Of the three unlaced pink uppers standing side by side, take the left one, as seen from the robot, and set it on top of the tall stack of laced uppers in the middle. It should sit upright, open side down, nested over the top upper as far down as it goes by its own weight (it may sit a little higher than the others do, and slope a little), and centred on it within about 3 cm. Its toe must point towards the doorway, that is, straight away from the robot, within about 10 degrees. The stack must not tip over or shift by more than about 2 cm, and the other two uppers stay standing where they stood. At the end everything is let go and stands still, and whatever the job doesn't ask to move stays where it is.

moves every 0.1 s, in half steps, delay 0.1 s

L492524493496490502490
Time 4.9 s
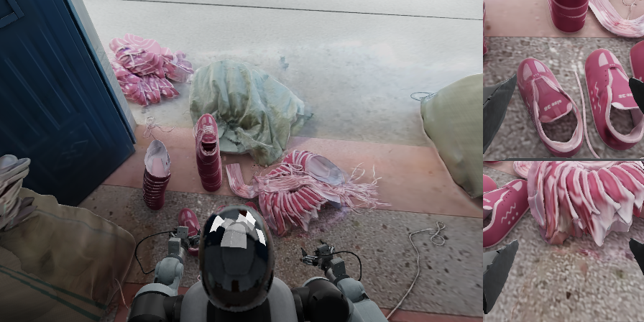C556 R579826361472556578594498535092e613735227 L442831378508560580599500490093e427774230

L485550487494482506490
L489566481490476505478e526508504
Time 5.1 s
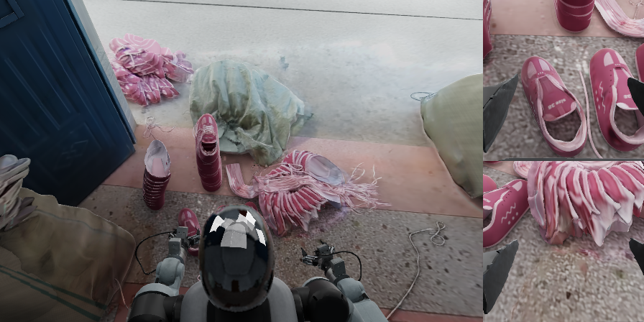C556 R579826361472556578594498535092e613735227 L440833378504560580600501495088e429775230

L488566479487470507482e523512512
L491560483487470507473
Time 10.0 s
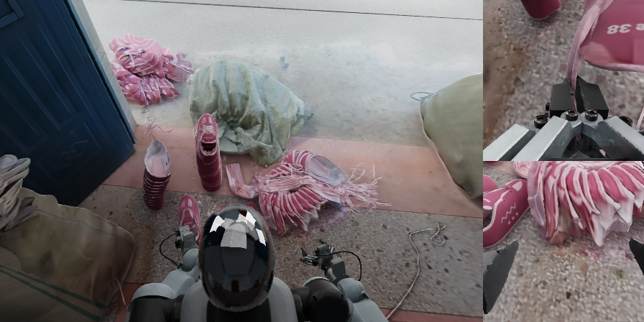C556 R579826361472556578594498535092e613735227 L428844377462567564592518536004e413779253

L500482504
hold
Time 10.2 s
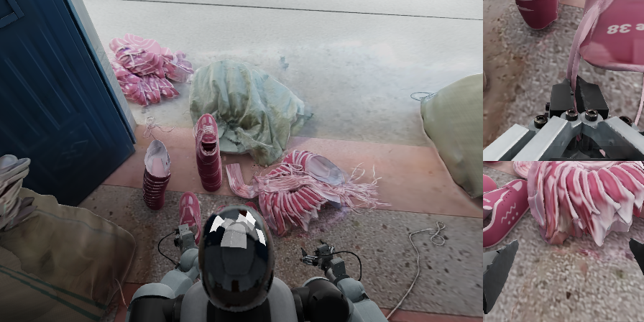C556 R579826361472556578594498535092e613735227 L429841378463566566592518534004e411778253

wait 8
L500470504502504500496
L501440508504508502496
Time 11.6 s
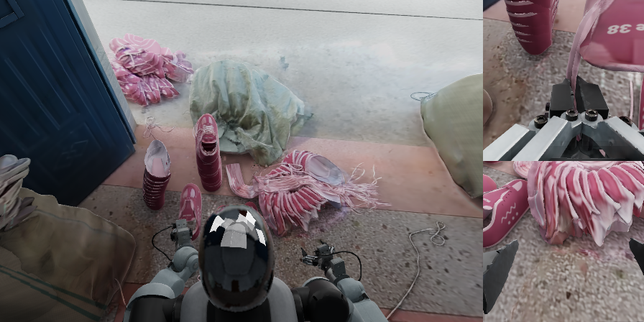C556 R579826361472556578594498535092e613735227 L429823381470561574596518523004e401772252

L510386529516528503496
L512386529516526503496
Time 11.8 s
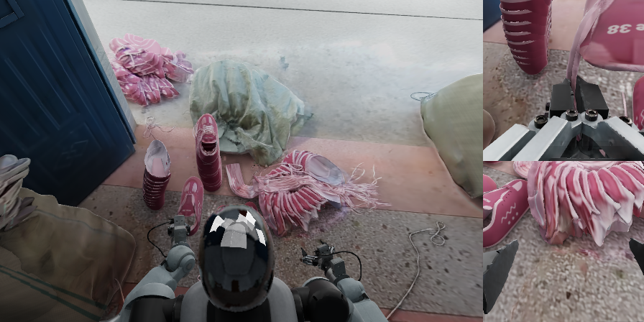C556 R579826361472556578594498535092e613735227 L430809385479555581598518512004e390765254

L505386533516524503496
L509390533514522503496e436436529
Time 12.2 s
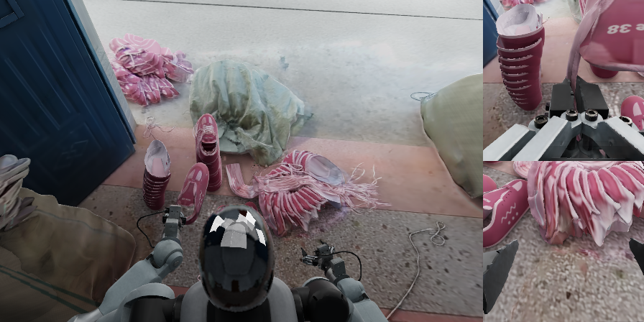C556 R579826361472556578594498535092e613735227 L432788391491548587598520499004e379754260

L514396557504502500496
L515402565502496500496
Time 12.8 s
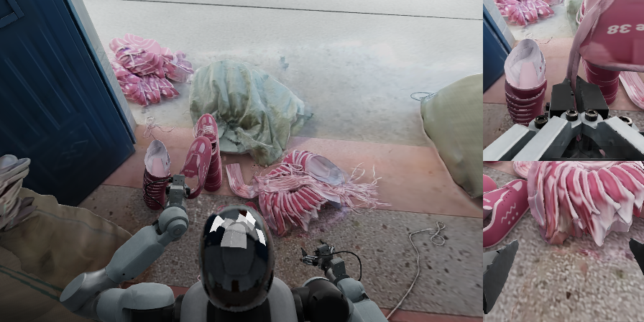C556 R579826361472556578594498535092e613735227 L437764409485549586598520505004e380755293

L517480570494488502496e532478609
L514482573494488502497e536476603
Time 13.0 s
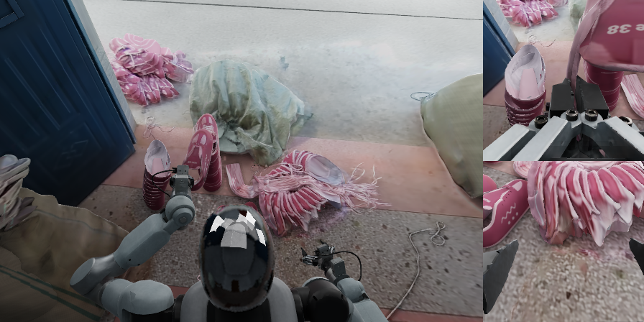C556 R579826361472556578594498535092e613735227 L439761416482550584598520509004e384754304

L514486575496486502497
L514494573494486502497
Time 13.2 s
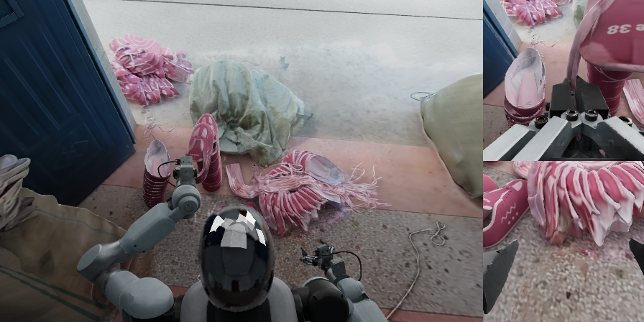C556 R579826361472556578594498535092e613735227 L441759423478552583597521513004e388752314

L517502571494486502497e548474580
L512504573494486502497e536454579
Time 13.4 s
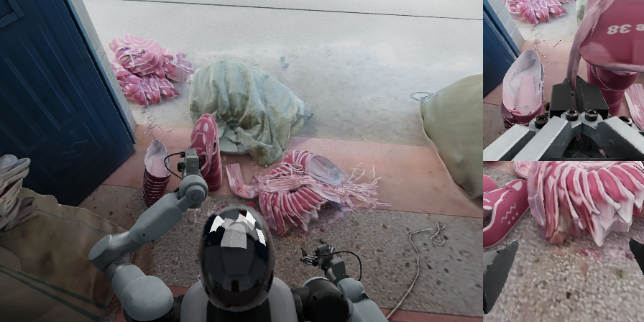C556 R579826361472556578594498535092e613735227 L443759430474553581596521517004e394751323

L512508573494486502497
L512508573496486502497
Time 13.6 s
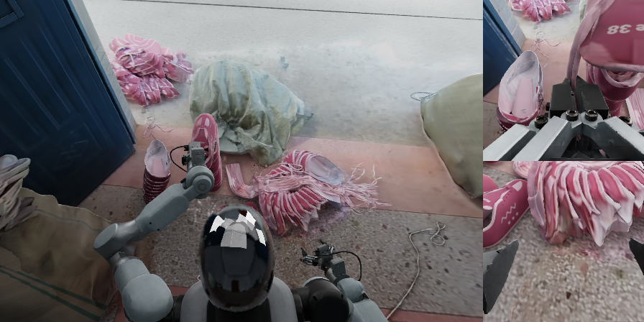C556 R579826361472556578594498535092e613735227 L446759439470555578595521521004e399745332

L511510567496488504497e535448561
L510510557496490502497e528446550
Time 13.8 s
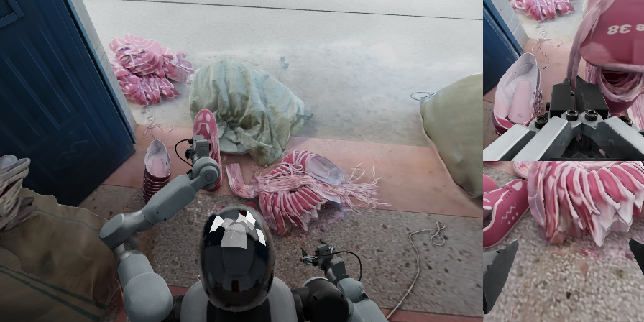C556 R579826361472556578594498535092e613735227 L448760444468556577595522524004e402742337

L502502548496492502497
L503504538
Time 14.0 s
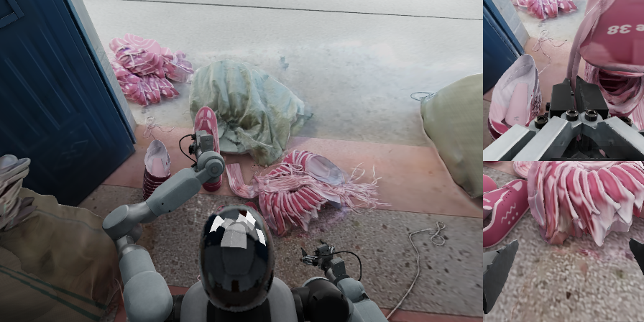C556 R579826361472556578594498535092e613735227 L449760449465556575594522527004e405737341

L504506530e510464523
L500504524e502456522
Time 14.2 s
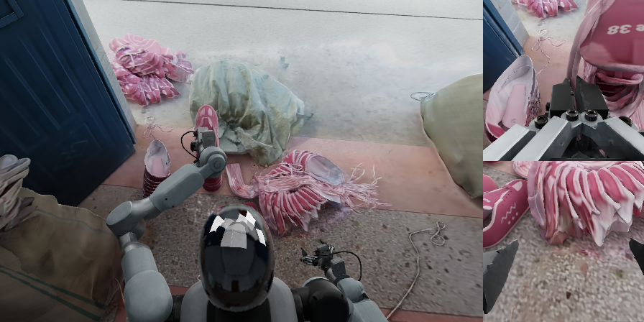C556 R579826361472556578594498535092e613735227 L450761453465557574594522527004e407735344

L498498520500496502497
L497502518
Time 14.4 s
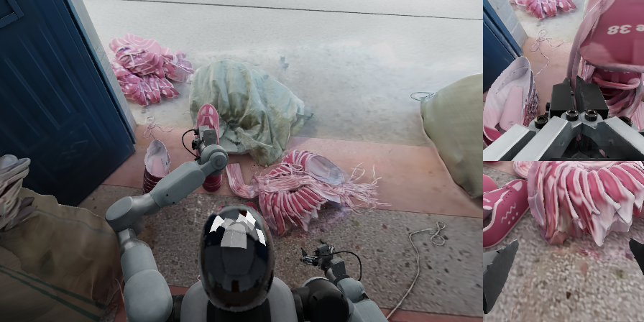C556 R579826361472556578594498535092e613735227 L450761455465557574594522527004e407731346

L503504516e505464516
L501502516e501454516
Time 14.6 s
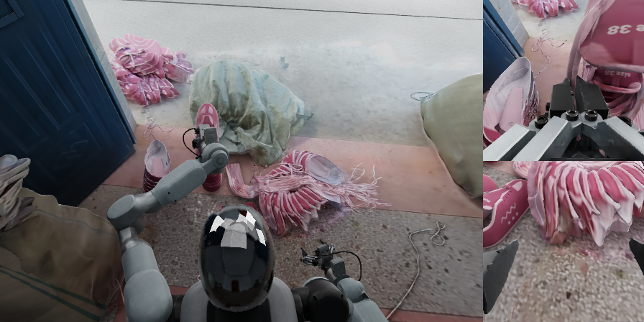C556 R579826361472556578594498535092e613735227 L452762457464558573593522528004e408728347

L495494518
L495500512
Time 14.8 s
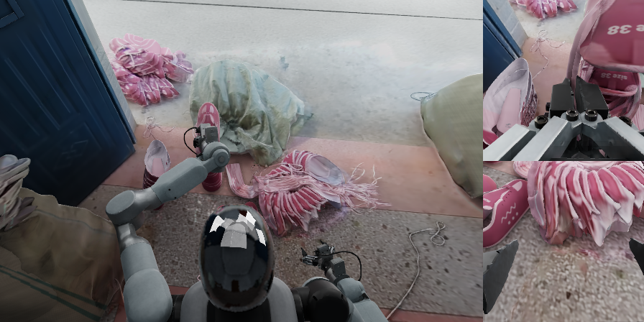C556 R579826361472556578594498535092e613735227 L451761458464557574593523528004e408726348

L500502506
Le502480506
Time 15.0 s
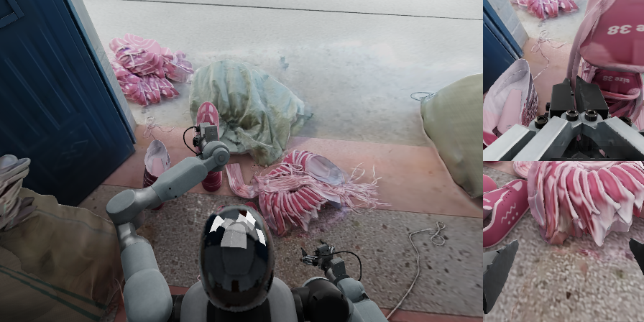C556 R579826361472556578594498535092e613735227 L451762459464557573593523529004e408725349

Le500480506
L494496504
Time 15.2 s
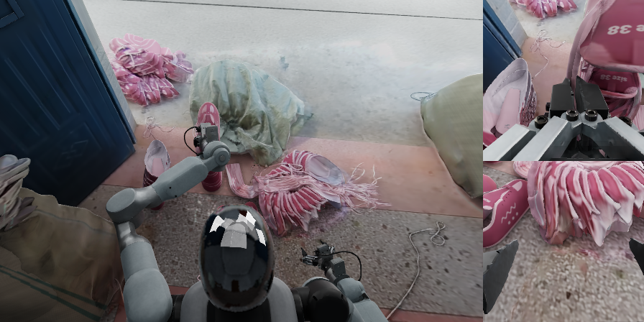C556 R579826361472556578594498535092e613735227 L452762459464557574593523528004e408723349

L494498502
hold
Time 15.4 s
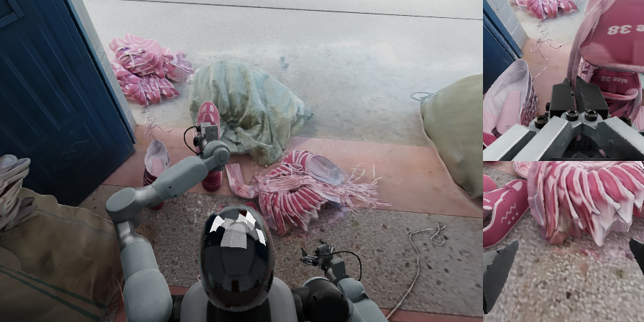C556 R579826361472556578594498535092e613735227 L451762459464557574593523528004e408723349

hold
hold
hold
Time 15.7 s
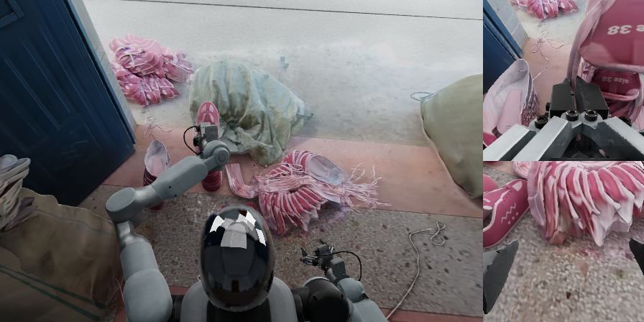C556 R579826361472556578594498535092e613735227 L451762459463557573593523528004e408723349

hold
hold
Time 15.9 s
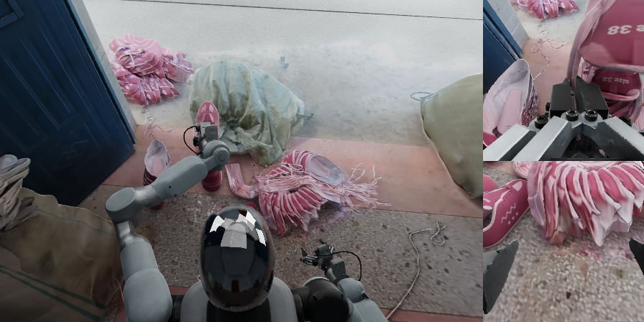C556 R579826361472556578594498535092e613735227 L451761459463557573593523529004e408723349

L501514508500498502497
L503530514
L505548516500498500497
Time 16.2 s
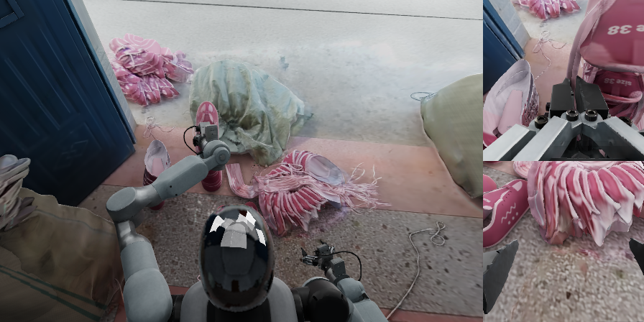C556 R579826361472556578594498535092e613735227 L451763460462557573593523530004e409723350

L499556514500496500497e515506507
L497558512e514504505
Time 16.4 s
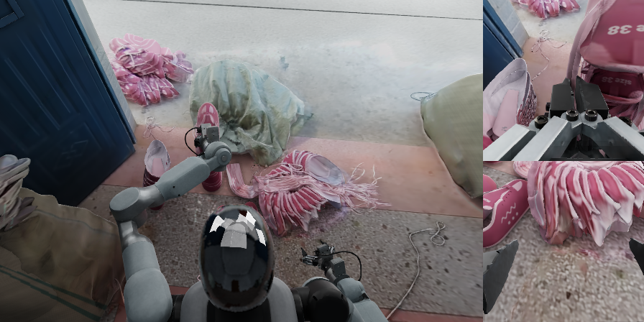C556 R579826361472556578594498535092e613735227 L451769462461557573592523531004e411724350

L497548510
L498538506
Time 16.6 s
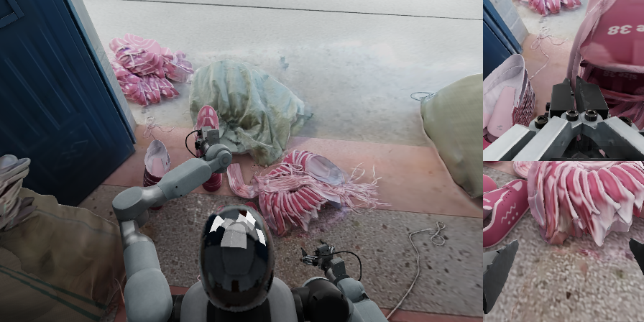C556 R579826361472556578594498535092e613735227 L450773463461557573592523531004e412725350

L500534504
L504528504
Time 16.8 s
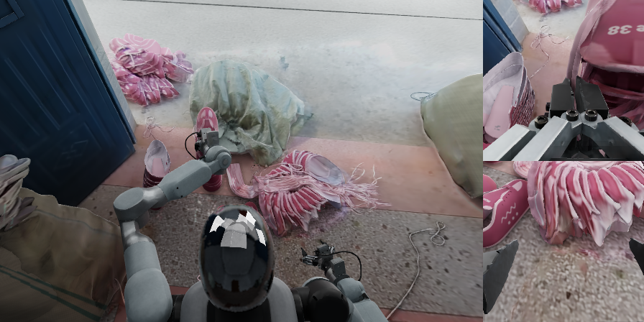C556 R579826361472556578594498535092e613735227 L450777464461557572592523532004e412726350

L504524504
L504520502
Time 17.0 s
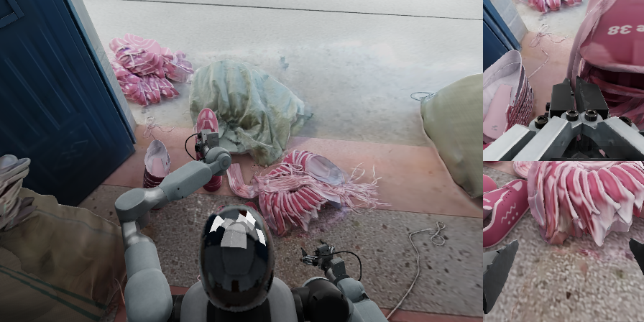C556 R579826361472556578594498535092e613735227 L450779464461557572592523532004e413727350

L504512500
L504512500
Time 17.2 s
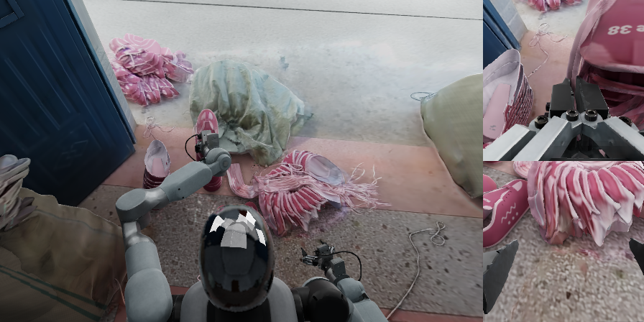C556 R579826361472556578594498535092e613735227 L449781464461557572592523532004e413727350

L504514502
L504518502
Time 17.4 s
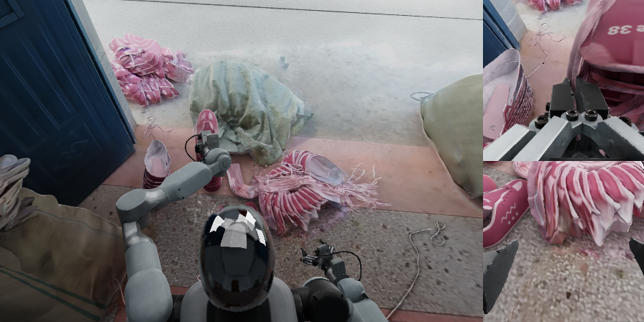C556 R579826361472556578594498535092e613735227 L449781464461557572592523532004e413728350

L504514502
L504508500
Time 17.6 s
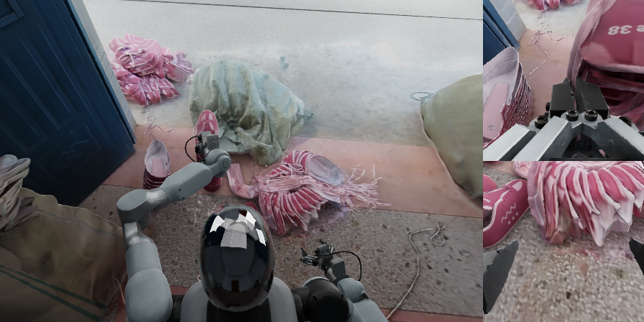C556 R579826361472556578594498535092e613735227 L449783465461557572592523532004e413728350

L504504500
L504502500
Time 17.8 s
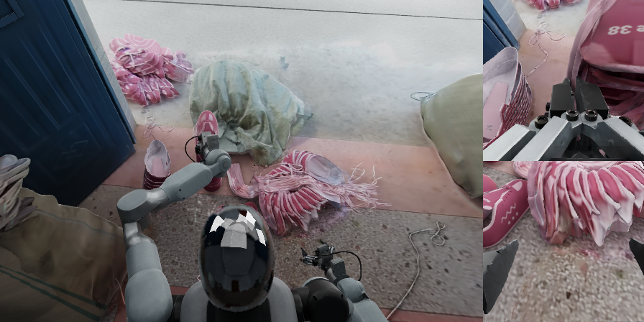C556 R579826361472556578594498535092e613735227 L449783465461557572592523531004e414728350

L504502500
L504502500
L506502500
L504502498
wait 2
